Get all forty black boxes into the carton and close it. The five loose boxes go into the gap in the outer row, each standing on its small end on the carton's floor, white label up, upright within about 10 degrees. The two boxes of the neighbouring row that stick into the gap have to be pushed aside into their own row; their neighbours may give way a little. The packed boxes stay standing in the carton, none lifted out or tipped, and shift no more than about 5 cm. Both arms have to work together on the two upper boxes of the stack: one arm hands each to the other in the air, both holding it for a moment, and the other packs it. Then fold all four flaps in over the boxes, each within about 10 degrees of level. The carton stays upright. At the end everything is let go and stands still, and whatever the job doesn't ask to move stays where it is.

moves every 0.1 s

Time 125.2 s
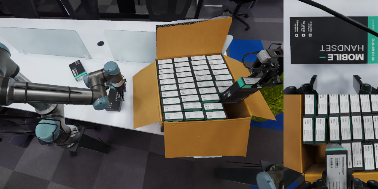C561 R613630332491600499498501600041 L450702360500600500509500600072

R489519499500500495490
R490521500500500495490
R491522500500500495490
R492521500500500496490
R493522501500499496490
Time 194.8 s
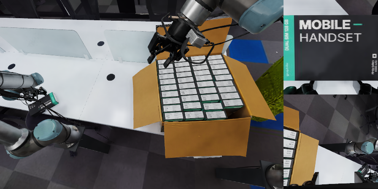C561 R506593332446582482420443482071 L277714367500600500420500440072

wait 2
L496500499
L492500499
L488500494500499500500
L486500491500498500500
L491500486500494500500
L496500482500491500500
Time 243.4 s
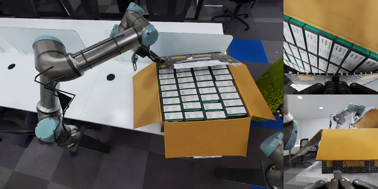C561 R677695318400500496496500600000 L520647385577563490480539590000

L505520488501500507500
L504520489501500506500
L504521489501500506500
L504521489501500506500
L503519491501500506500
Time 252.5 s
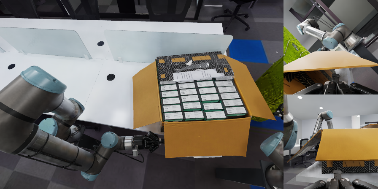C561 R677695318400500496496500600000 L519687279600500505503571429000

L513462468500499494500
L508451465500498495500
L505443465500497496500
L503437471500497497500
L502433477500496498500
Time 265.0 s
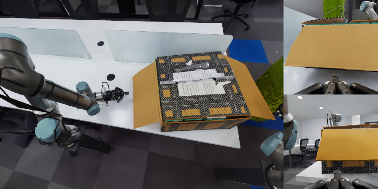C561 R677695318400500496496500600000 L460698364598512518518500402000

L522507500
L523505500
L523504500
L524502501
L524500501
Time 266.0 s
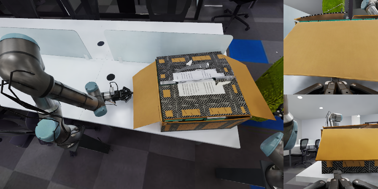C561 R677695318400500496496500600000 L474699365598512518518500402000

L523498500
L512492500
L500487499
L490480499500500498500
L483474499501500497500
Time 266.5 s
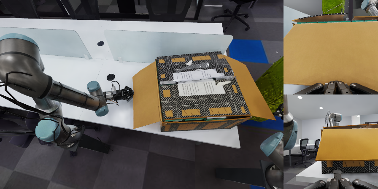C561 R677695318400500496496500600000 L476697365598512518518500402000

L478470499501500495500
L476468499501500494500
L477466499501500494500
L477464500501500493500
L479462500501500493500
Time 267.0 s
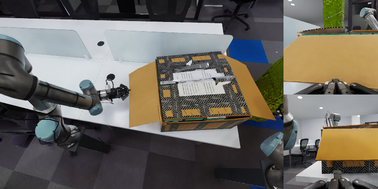C561 R677695318400500496496500600000 L469688364598506518518500402000

L480460500501500493500
L482454499501500494500
L484449499501500495500
L487444499501500497500
L489439499
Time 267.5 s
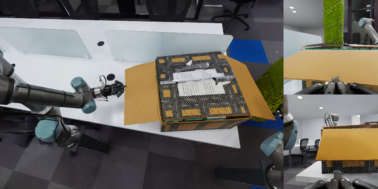C561 R677695318400500496496500600000 L464674364598501518518500402000

L495436500
L499433500
L506431500500500501500
L511429500
L519429500500500503500
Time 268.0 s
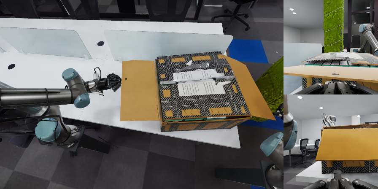C561 R677695318400500496496500600000 L465655364598501518518500402000

L525428500499500505500
L533430500499500508500
L539432500498500510500
L545437500498500513500
L549442500498500515500
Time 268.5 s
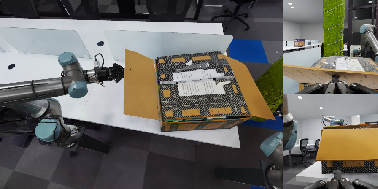C561 R677695318400500496496500600000 L475635365598510518518499402000

L553449500498500516500
L556455501498500518500
L549465500498500515500
L541474500498500513500
L533481500498500511500
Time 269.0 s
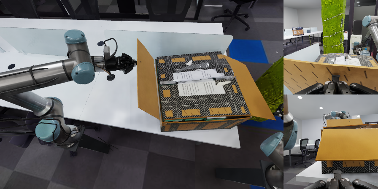C561 R677695318400500496496500600000 L490623366595526518518500402000

L528485500499500509500
L525488500499500508500
L520490500499500506500
L520492500499500506500
L520493500499500506500
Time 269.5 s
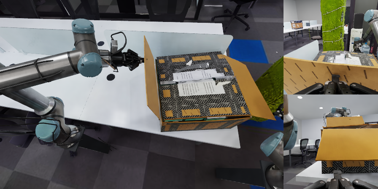C561 R677695318400500496496500600000 L497619366592534517518500402000

L522494500499500507500
L523494500499500507500
L522495500499500507500
L522497500499500507500
L523499500499501507500
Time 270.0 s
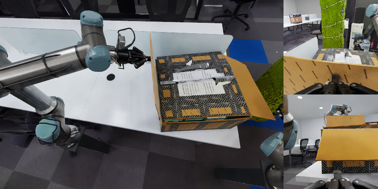C561 R677695318400500496496500600000 L503618366590541517518499402000

L524500500499501507500
L523501500500501507500
L523503500500500507500
L523505500500500507500
L523507500499500507500
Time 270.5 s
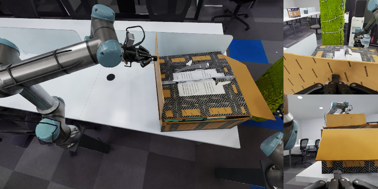C561 R677695318400500496496500600000 L510619367587547516518500402000

L518506499499500505500
L518507499499500505500
L518508499499500505500
L519510500499500505500
L520511500499500506500
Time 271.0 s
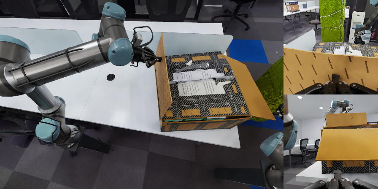C561 R677695318400500496496500600000 L516621367584552515518500402000

L521511500499500506500
L520510500500500506500
L520511500500500505500
L520511500500500505500
L520512500499500506500
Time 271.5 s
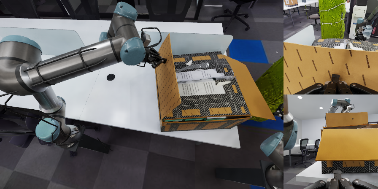C561 R677695318400500496496500600000 L522625367581557515518500402000

L520513500499500506500
L521513500499500506500
L519512499499500505500
L519513499499500505500
L518514499499500505500
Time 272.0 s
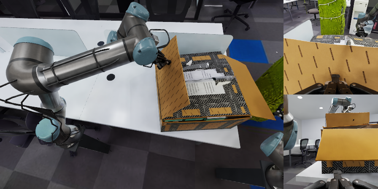C561 R677695318400500496496500600000 L528629367577562514518500402000

L518515500499500505500
L518516500500500505500
L518517500500500505500
L516515500500500505500
L515516499500500505500
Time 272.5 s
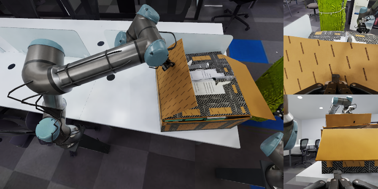C561 R677695318400500496496500600000 L533634367574566514518500402000

L514517499499500505500
L513517499499500505500
L513519499499500504500
L513520500499500504500
L512520500500500504500
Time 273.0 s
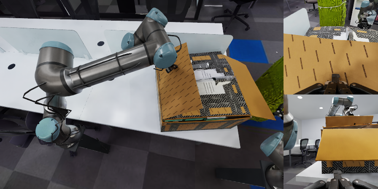C561 R677695318400500496496500600000 L537639368571570513518500402000

L511520500500500504500
L511521499500500504500
L510521499500500504500
L510522499500500504500
L510522499499500504500
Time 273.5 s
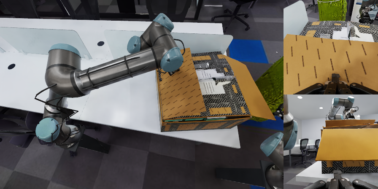C561 R677695318400500496496500600000 L540646368568572513518500402000

L509520499499500503500
L509521499499500503500
L509521499500501503500
L509520499500501503500
L508519499500501503500
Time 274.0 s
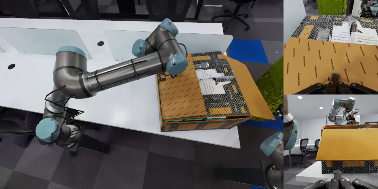C561 R677695318400500496496500600000 L543652368565575512518500402000

L507518499500500503500
L506516499
L505514499
L503509500
L502505499
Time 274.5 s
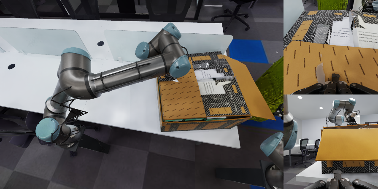C561 R677695318400500496496500600000 L544657368564576512518500402000

L498490499500500501514
L495476498
L477460495500500501525
L462447493500501501525
L446437490500501500535
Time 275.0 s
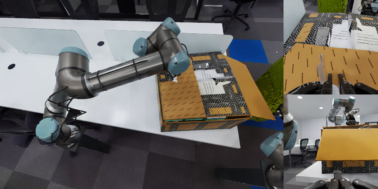C561 R677695318400500496496500600000 L540650367563577512518500402019

L436432489500501500534
L448447491500500500540
L445446490500500500540
L442445490500500500529
L441444489500500500539
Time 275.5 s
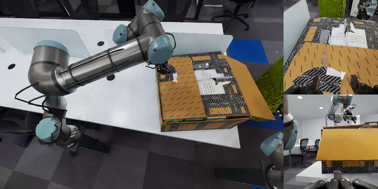C561 R677695318400500496496500600000 L523633364563577511518500402065

L440443489500500500524
L454456492500500500522
L469470494500500500517
L482482497
L490490498
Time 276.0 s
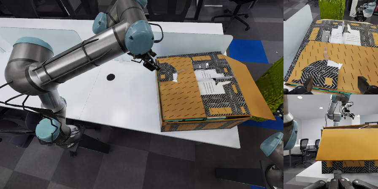C561 R677695318400500496496500600000 L511621362563577511518499402087

L495495499
L497497499
L498498499
hold
hold
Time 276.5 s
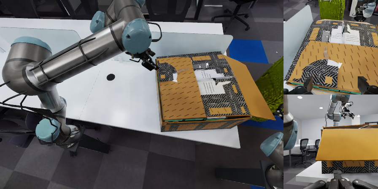C561 R677695318400500496496500600000 L510620361563577511518500402087

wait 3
R494499500
R488499499
R487499499
R483498500
R481498500
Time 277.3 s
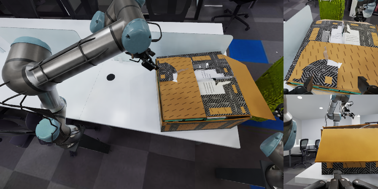C561 R674695318400500496496501600000 L510620361563577511518500402087

R479498500
R477498500
R476498499
R478498499
R477498499
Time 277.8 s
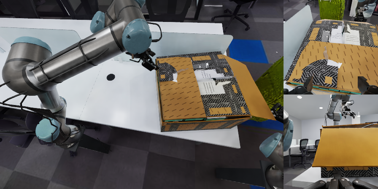C561 R667694318400500496496501600000 L510620361563577511518500402087

R477498500
R478498500
R481497500
R484496500
R495489500
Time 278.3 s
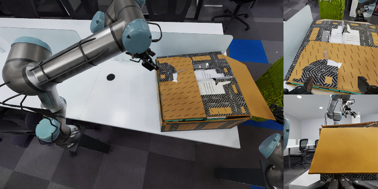C561 R661694318400500496496501600000 L510620361563577511518500402087

R504482500
R512474500
R517469500
R520466500
R520465500
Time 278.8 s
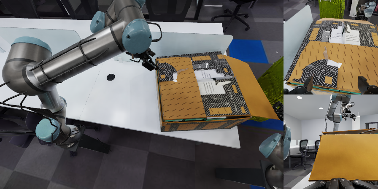C561 R664686318400500496496501600000 L510620361563577511518500402087

R519463501
R518463501
R516460501
R514457500
R511451500
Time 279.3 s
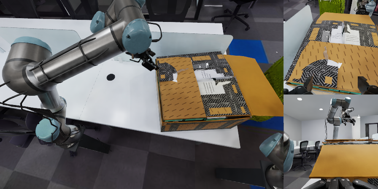C561 R669675318400500496496501600000 L510620361563577511518500402087

R508445500
R502439500
R497434500500500499500
R490431499500500498500
R484429499501500497500
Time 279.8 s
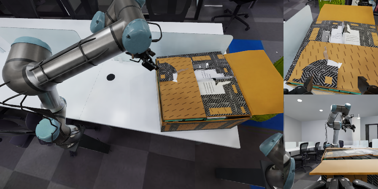C561 R670657318400501496496500600000 L510620361563577511518500402087

R477429499501500495500
R471430499501500494500
R464433499500500491500
R458436499500500489500
R452441498500500486500
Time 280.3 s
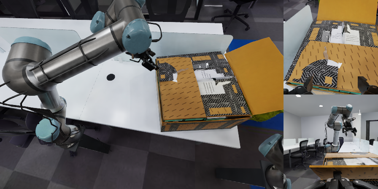C561 R661636318400508496496500600000 L510620361563577511518500402087

R448446498500500484500
R453458498501500486500
R460469498501500488500
R468477498501500490500
R473483499500500491500
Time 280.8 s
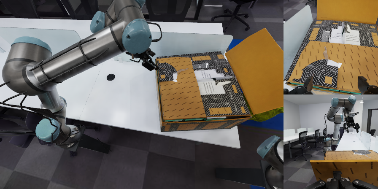C561 R648625317402522496496500600000 L510620361563577511518500402087

R476485499500500492500
R479488499500500493500
R480490500500500493500
R479491500501500493500
R479491500501500493500
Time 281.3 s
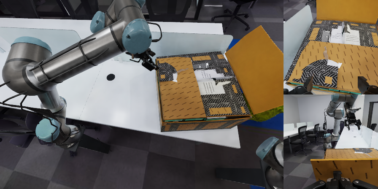C561 R641621317404529496496500600000 L510620361563577511518500402087

R478491499501500493500
R477491499500500493500
R481492499500500494500
R481494499500500494500
R480495500500500493500
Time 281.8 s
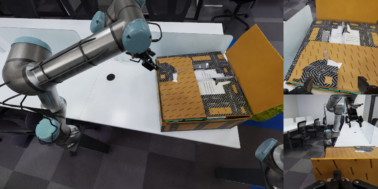C561 R635619316407535496496501600000 L510620361563577511518500402087

R479496500501500493500
R477496500501500492500
R479497500501500493500
R479499499501500493500
R478501499500500493500
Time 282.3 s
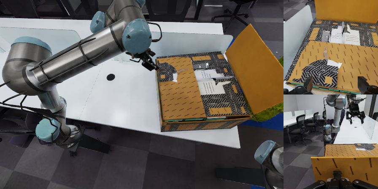C561 R629618316409542496495500600000 L510620361563577511518500402087

R477502499500500493500
R479503499500500494500
R479505499500500494500
R479507499500500494500
R478508499500500494500
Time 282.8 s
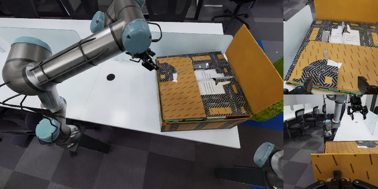C561 R623619316413548496495500600000 L510620361563577511518500402087

R478510499500500494500
R477511499501500494500
R478512499501500494500
R478512499501500494500
R478512499500501494500
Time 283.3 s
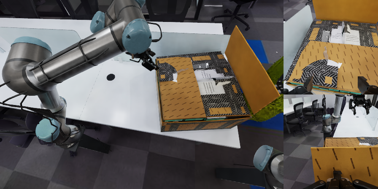C561 R616622316416554496495500600000 L510620361563577511518500402087

R480511499500501494500
R480511500500500494500
R480512500500500494500
R480513500500500495500
R479513499500500495500
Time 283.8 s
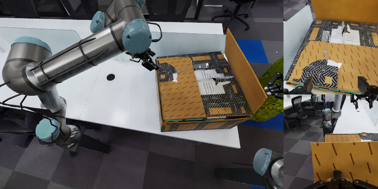C561 R610626315419559496496500600000 L510620361563577511518500402087

R479514499500500495500
R481512499500500495500
R482513499501500495500
R482514499501500495500
R483514499501500495500
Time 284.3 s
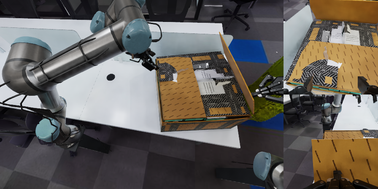C561 R605630315423563497496500600000 L510620361563577511518500402087

R483516499500500495500
R483517499500500495500
R484517499500500495500
R485518499500500495500
R486519499500500495500
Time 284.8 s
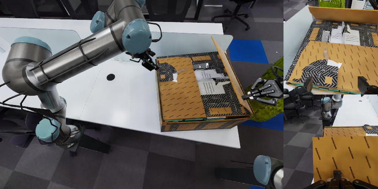C561 R600635315426567497496500600000 L510620361563577511518500402087

R487519499500500495500
R487520499500500496500
R488521499500500496500
R489521499500500496500
R489521499500500496500
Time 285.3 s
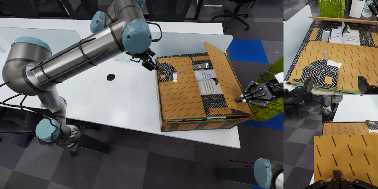C561 R596641315429570497496500600000 L510620361563577511518500402087

R490522499500500496500
R490522499500500496500
R490523500500500496500
R490523500500500496500
R491521500500500497500
